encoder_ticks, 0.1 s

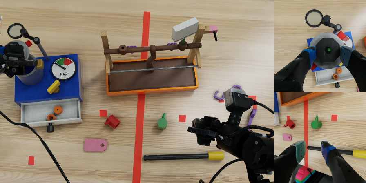R joints -16 33 1 110 61 -6 -61, 247 -147 147, 43 45 -78, 3 -87 -48, 22. L joints -21 -62 25 94 -65 15 50, 373 282 222, 64 -3 -76, -2 -100 2, 38. Camera 54 -15 910, 33 2 -94, 6 -100 0
1869,2421,2064,3302,2741,1977,1356,22,1806,1343,2329,3123,1305,2214,2618,38

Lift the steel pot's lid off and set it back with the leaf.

1848,2434,2074,3308,2721,2005,1383,22,1772,1358,2350,3091,1330,2206,2631,0
